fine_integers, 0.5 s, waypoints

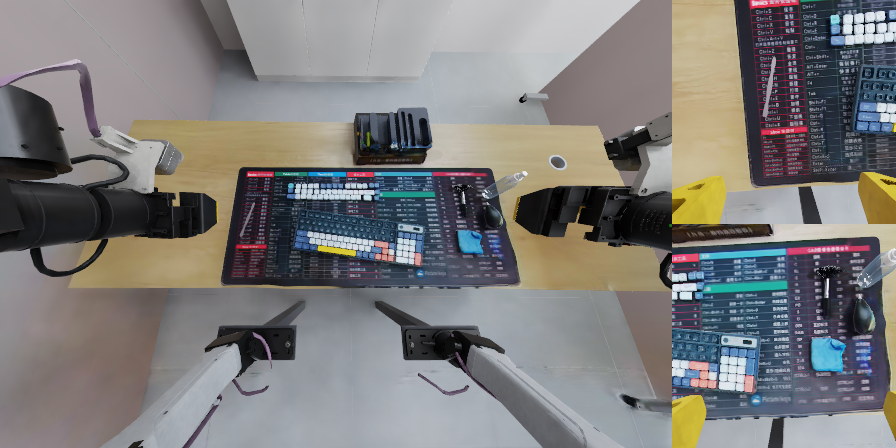R 271 -296 320, 47 -1 -88, -1 -100 1, 94. L 279 296 277, 37 -3 -93, -4 -100 2, 69. Camera 168 42 587, 27 -1 -96, 0 -100 1
27131,-29645,32011,30358,-192,7614,9440,27939,29637,27741,30637,-544,5808,6933

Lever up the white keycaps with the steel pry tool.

27131,-29645,32012,30358,-192,7614,9440,32434,32853,7193,31184,-3782,-337,2604
